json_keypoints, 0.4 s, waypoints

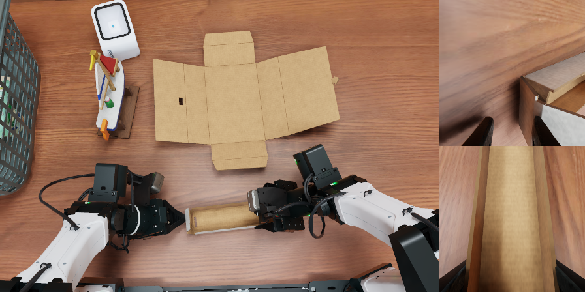R 176 -55 16, -6 70 -71, 100 8 -1, 53. L 164 124 28, 7 -66 -75, 7 -74 67, 27. Camera 31 32 901, 32 -1 -95, -3 -100 0
{"right": {"points": [183.6, -139.5, 101.5, 139.5, -58.5, 16.5, 212.5, -52.3, 16.0]}, "left": {"points": [156.0, 203.6, 117.6, 166.1, 106.6, 43.9, 162.9, 141.6, 12.4]}}

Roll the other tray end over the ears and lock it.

{"right": {"points": [182.4, -139.3, 101.4, 140.4, -57.6, 16.6, 210.3, -52.1, 16.3]}, "left": {"points": [158.0, 182.3, 118.3, 167.9, 77.1, 56.8, 165.6, 107.8, 21.7]}}
